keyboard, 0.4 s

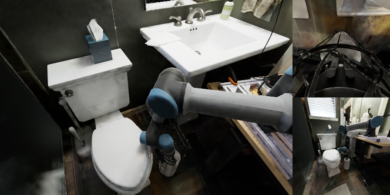R 169 999 391, 22 97 9, -46 2 89, 8. Camera 1275, 0 72 69, 100 0 0

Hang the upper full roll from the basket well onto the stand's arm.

> z32
